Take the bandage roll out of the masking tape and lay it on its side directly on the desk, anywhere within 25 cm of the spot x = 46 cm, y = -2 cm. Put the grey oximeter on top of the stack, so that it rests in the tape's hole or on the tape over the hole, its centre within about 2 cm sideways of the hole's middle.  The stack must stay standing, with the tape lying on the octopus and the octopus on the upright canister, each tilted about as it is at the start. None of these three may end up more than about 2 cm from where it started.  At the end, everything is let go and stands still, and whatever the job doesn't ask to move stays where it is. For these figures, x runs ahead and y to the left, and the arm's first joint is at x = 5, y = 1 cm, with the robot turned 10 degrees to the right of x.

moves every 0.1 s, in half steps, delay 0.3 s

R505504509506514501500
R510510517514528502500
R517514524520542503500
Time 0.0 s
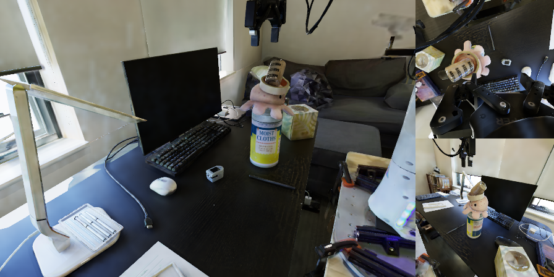C526 R542514419501600504427503432088e637446342

R522516529524548503500
R526514532526550503500
R528512532528552504500
R530512532528552504500
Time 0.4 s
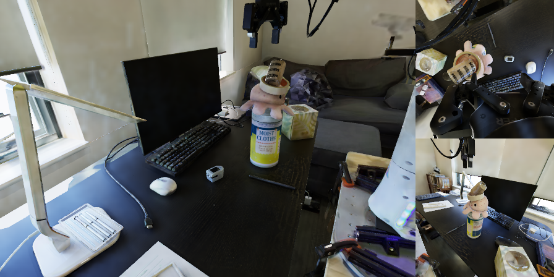C526 R542515420501600507419505441088e637446341

R530512532528552504500
R530514532528552504500
R530514534528552504500
R530514534528552504500
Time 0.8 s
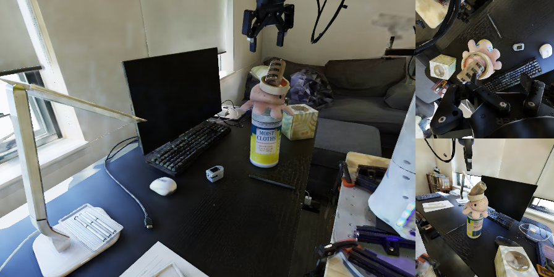C526 R545518425503598519406509466088e637447336

R530512534528552504500
R528512534528552502500
R528510534530552502500
R528510536530552502500
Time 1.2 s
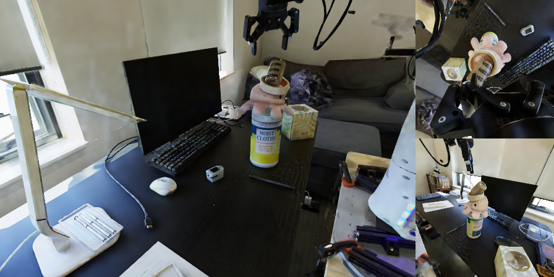C526 R548520428506596527401510488088e635448332

R528512536528552504500
R528510534526548503500
R524508531524542503500
R520508529522538503500
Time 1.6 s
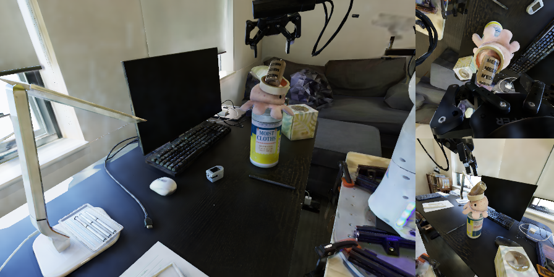C526 R550522432513592536401509514088e632449328

R519506527520534503500
R517506526518532502500
R514508528518530500500
R513506526514526500500
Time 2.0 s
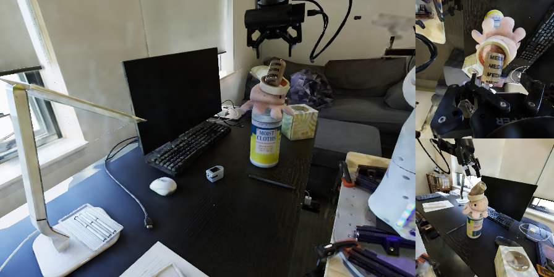C526 R554524436520588542407504536088e628449326

R507506521510518499500
R504504517508512499500
R502500514506506499500
R500498514504504501500
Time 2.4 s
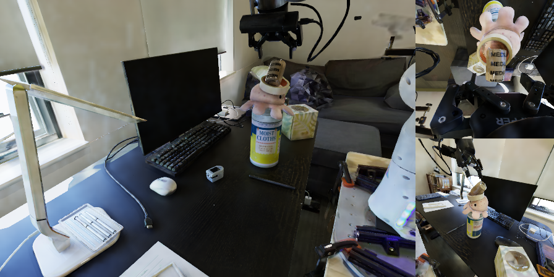C526 R556525438525586544412501548088e625449325

R500498514
R500498514
R500500512
R499500508
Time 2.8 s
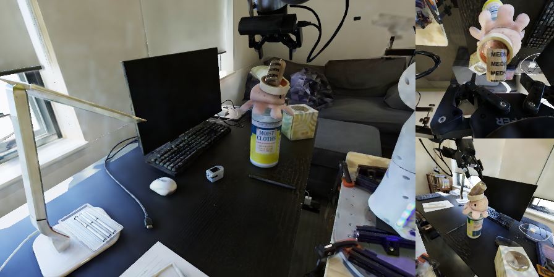C526 R556525438526586545413501549088e624449325

R497500504
hold
hold
R498496500
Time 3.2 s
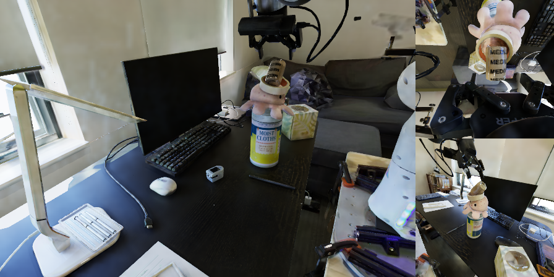C526 R556525439526585545414500550088e624449325

hold
hold
hold
hold
hold
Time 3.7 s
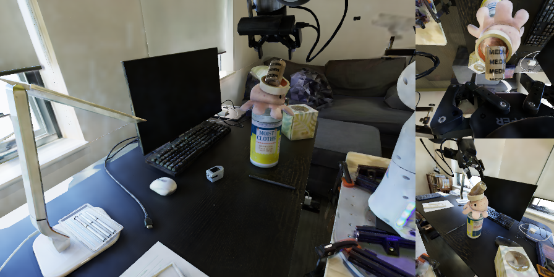C526 R556525440526585546413499550088e623449326

R505518509
R510530515
R512538520
R514542520
R512540518500498500500
R510534513
R511528511
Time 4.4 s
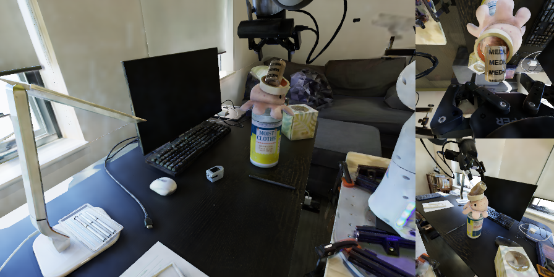C526 R557528442527585545414501550088e622448327

R509524509
R511524508
R511524508
R509520505
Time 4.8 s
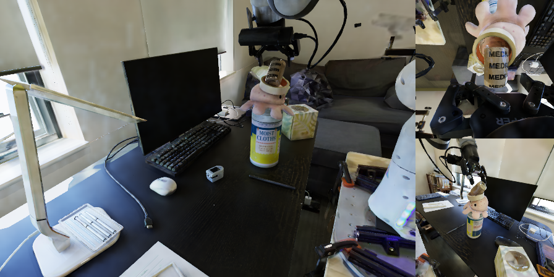C526 R557532444527585545413501550088e620447329

R508514503
R506510501
R506508501
R506506501
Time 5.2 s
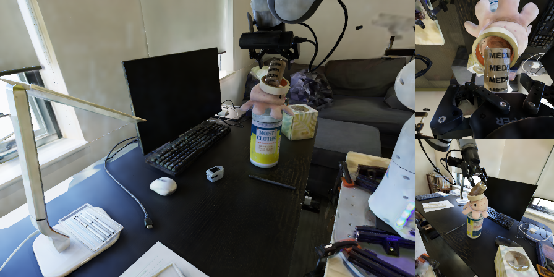C526 R558534445527585545413501550088e620447330

R506506499
R506504499
R504500499
R504498499
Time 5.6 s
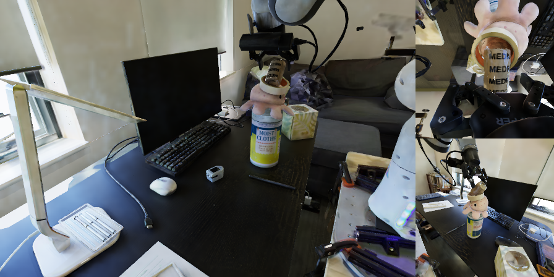C526 R558535445527585545413501550088e620447330

R502496498
R502496498
R501496496
hold
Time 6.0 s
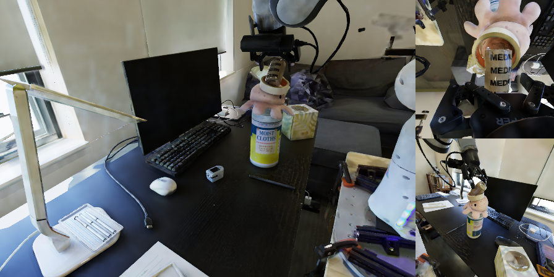C526 R559536445526585545413501550088e620447330

hold
hold
hold
hold
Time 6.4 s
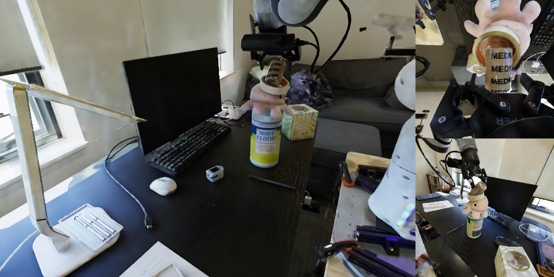C526 R559535445526585546413500550088e620447329

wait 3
R500500500500500500460
R500500500500500500460
R500500500500500500460
R500500500500500500460
R500500500500500500460
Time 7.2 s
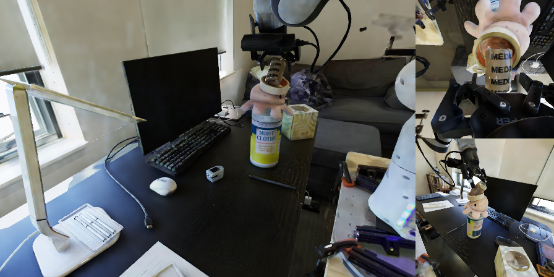C526 R559535445526585546413500549075e620447329

R500500500500500500460
R500500500500500500460
R500500500500500500460
R500500500500500500460
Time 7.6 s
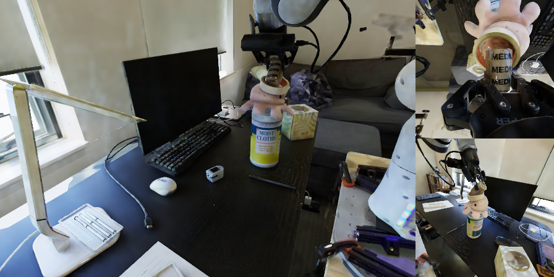C526 R559535445526585546413500549044e620447329

R500472500500500500460
R500446500
R486408484496500501490
R472378466492498503490
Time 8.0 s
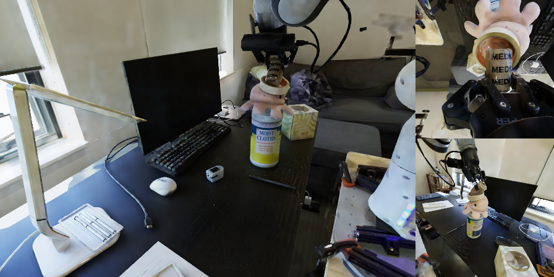C526 R559535445526585546413500549043e621447329

R453396443485498504490
R439426427483498506490
R434460419481498506490
R448482435483498504490
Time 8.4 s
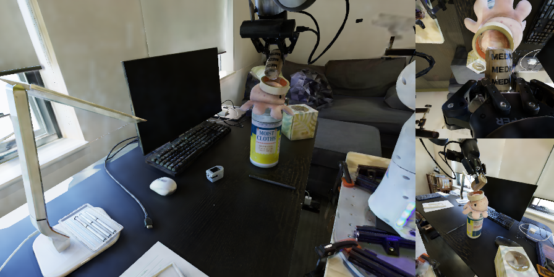C526 R557525444525585546413498550043e623448327

R446498436481500504490
R442508434481502504490
R435516427481502504490
R442514438483502504490
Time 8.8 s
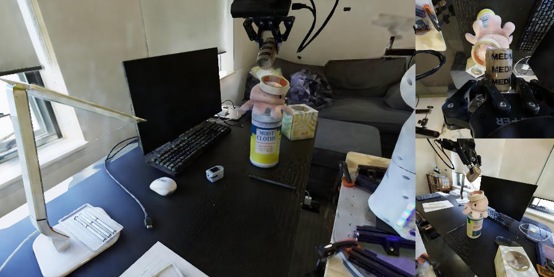C526 R549518434520589541413497549043e625448327

R442524438483504504490
R442532438481504504490
R436542431481504506490
R445536442483504504490
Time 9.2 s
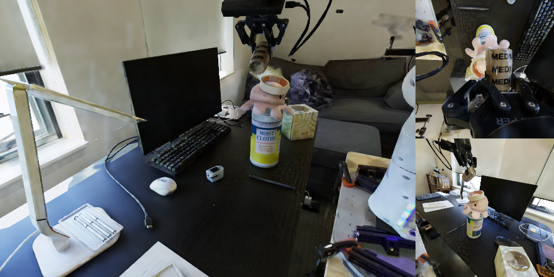C526 R541521424517592535412498547043e625448328

R445544446483504504490
R444552448483504506490
R441564446483504508490
R447556457487502508490
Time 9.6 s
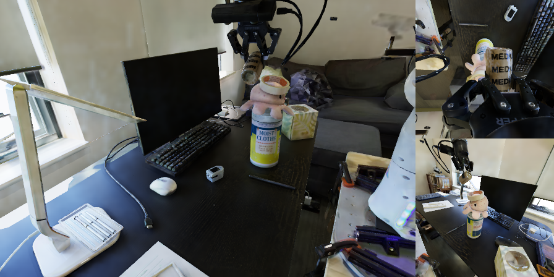C526 R535526417515594529412499548043e624447330

R451566459487502508490
R453572461485504508490
R453582458485504510490
R458570464487504508490
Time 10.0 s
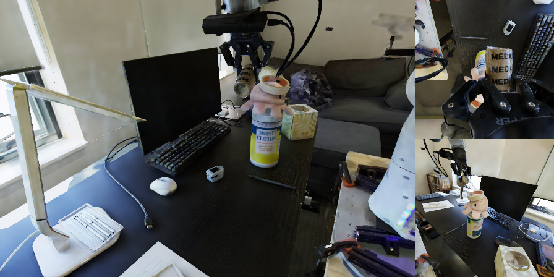C526 R529534410513596523412500548043e622446333

R460576465487504508490
R462580465485504510490
R461588463485504510490
R466574469487504508490
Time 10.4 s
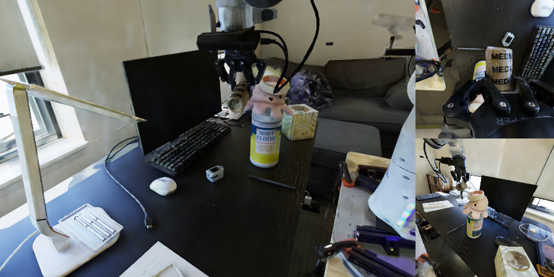C526 R525544406510598517412501548043e619445337

R466578467487504508490
R462580465485504510490
R461588463483504510490
R466574467485504508490
